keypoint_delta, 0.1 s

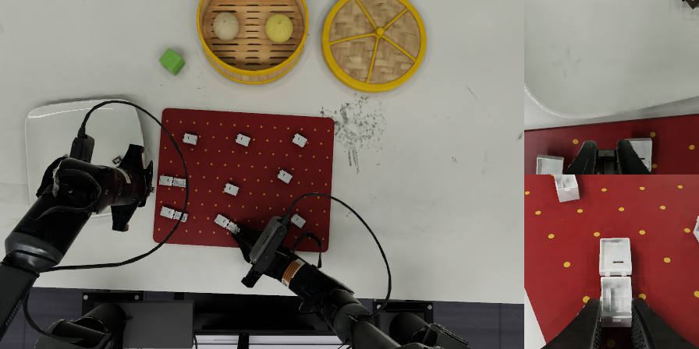R -39 680 -83, -73 52 45, 53 0 85, 15. L -220 636 6, 1 100 -2, 18 1 98, 9. Camera 696, 1 100 5, 100 -1 0

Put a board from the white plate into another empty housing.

R500500500507500513492500488 L526496488495500491495500510
